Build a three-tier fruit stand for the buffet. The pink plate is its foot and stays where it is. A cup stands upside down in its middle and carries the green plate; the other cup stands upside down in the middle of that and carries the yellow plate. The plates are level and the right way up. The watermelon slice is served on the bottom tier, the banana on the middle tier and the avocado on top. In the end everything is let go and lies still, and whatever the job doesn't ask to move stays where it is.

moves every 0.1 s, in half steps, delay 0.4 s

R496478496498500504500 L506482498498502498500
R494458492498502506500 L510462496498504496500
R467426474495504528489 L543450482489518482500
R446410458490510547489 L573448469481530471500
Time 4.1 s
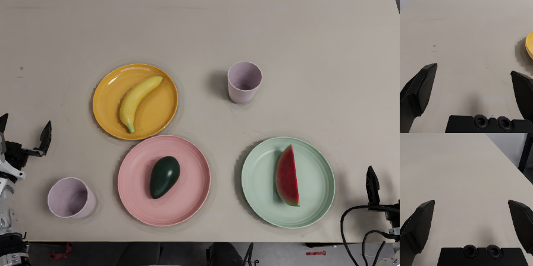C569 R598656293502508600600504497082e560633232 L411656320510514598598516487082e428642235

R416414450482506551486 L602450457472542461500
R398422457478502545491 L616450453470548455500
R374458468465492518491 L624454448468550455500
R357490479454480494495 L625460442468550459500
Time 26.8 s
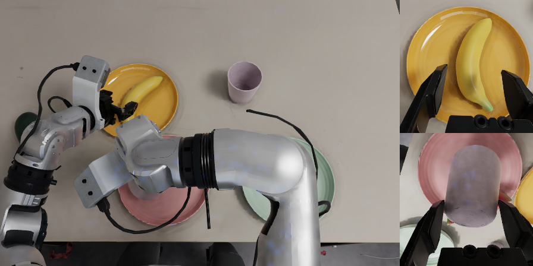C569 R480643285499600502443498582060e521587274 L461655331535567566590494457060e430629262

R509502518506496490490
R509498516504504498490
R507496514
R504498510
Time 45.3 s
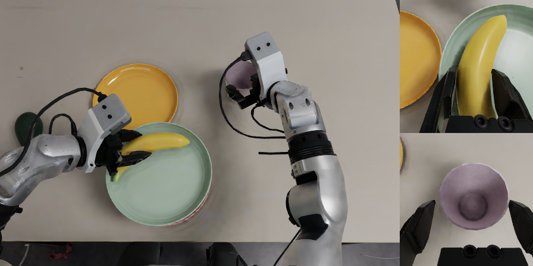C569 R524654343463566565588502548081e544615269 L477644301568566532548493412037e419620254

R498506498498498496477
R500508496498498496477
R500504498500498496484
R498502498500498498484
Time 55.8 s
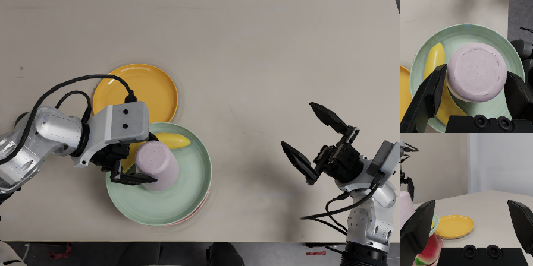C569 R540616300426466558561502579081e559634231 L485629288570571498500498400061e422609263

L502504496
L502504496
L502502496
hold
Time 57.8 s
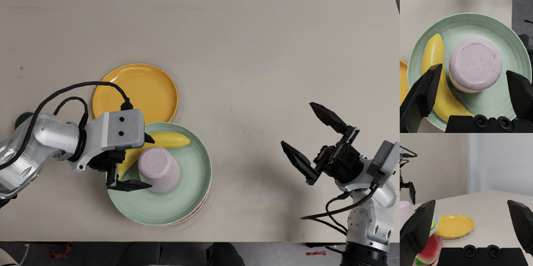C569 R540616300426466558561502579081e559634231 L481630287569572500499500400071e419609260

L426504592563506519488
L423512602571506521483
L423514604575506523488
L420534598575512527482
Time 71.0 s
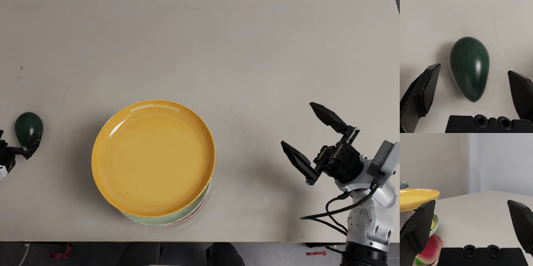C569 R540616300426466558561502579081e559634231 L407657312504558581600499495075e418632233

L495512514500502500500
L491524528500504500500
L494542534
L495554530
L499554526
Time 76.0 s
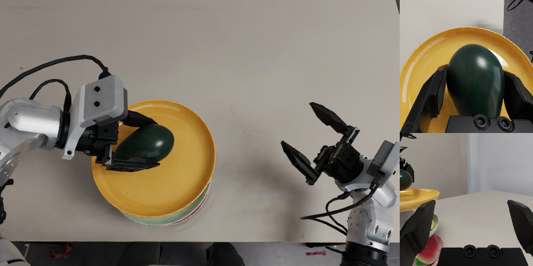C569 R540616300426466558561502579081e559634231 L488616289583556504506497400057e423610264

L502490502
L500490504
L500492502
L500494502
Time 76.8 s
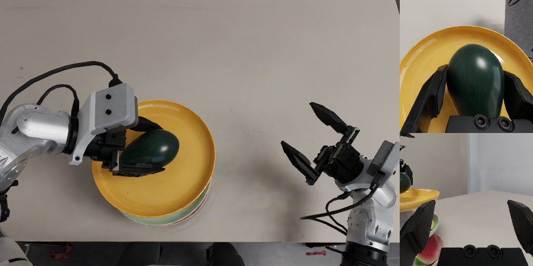C569 R540616300426466558561502579081e559634231 L489616289581558505507499400057e424610265

L502514498
L502526494502502500490
L502536496
L502534498
L502522502
L502512500
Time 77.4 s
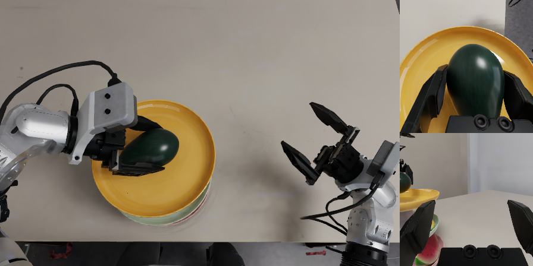C569 R540616300426466558561502579081e559634231 L489617289582558505507498400057e424611264

L502506500
L500506500
L500504500
L500506498
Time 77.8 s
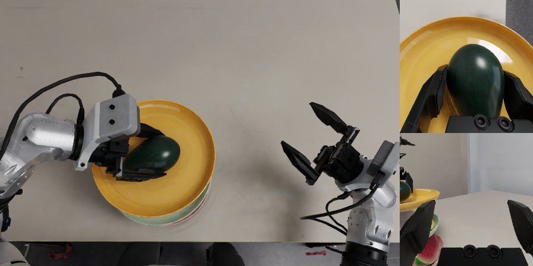C569 R540616300426466558561502579081e559634231 L489621288582557505506499400057e423614263

L500504498
hold
hold
hold
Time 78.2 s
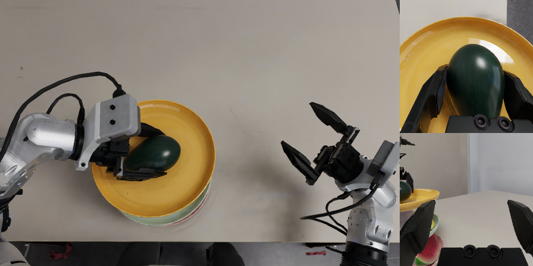C569 R540616300426466558561502579081e559634231 L489622288582557505506500400057e423614263

L500502500498500500515
L500502500498500500515
L500502500500500500510
hold
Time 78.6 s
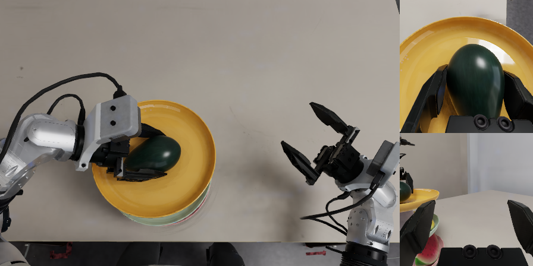C569 R540616300426466558561502579081e559634231 L489622288582557505506500400057e423614262

hold
hold
hold
L478478499
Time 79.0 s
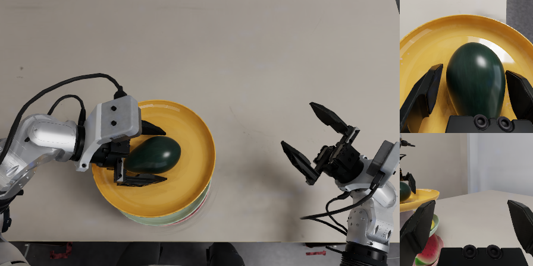C569 R540616300426466558561502579081e559634231 L489622288582557504506499400070e423614262

L456458498
L432436499500496496500
L426428501500494490500
L409434516495480468509
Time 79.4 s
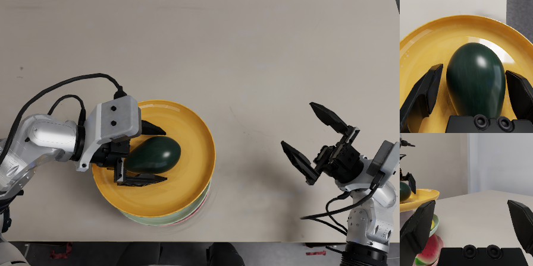C569 R540616300426466558561502579081e559634231 L489622288582558504506499400070e422614262

L395442531492466450509
L378462540504452452508
L368468540520442463500
L381482530527446483500
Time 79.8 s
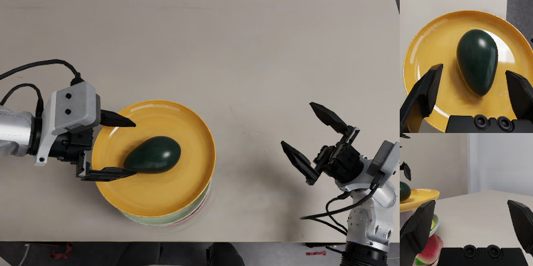C569 R540616300426466558561502579081e559634231 L476614289582556508511498401072e417609255

L401488523530454495500
L443488513522474501500
L474490505512488501500
L494490500
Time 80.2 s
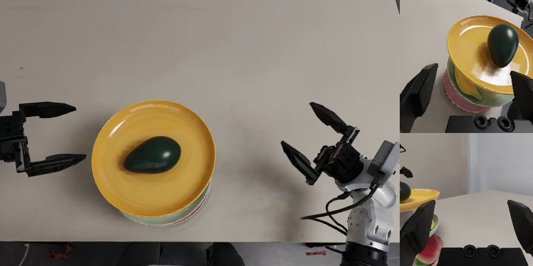C569 R540616300426466558561502579081e559634231 L455612295588535533539489408081e412614241

hold
hold
hold
hold
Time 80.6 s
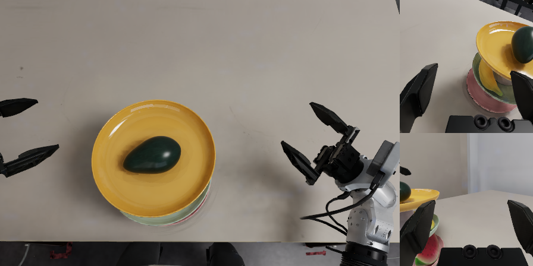C569 R540616300426466558561502579081e559634231 L445611297582529550552498415081e412618236

hold
hold
hold
hold
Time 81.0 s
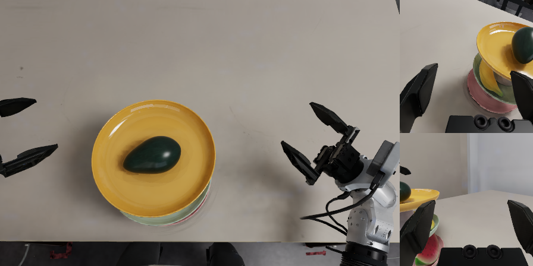C569 R540616300426466558561502579081e559634231 L445610297582529550553498415081e412618236

hold
hold
hold
hold
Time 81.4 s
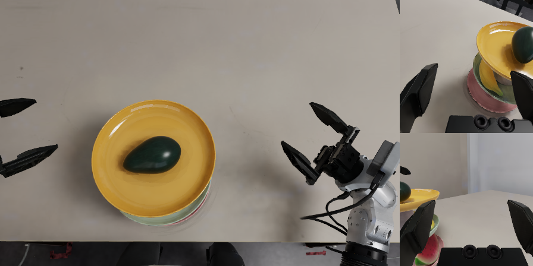C569 R540616300426466558561502579081e559634231 L445610297581529550553498415081e412618235

hold
hold
hold
hold
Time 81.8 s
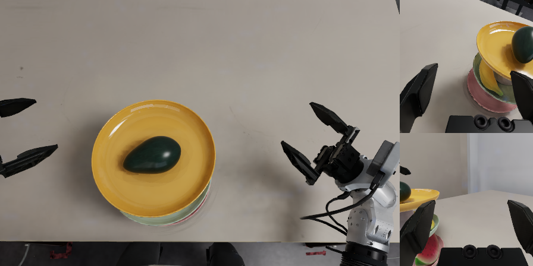C569 R540616300426466558561502579081e559634231 L445610297581529550553498415081e412618235

done
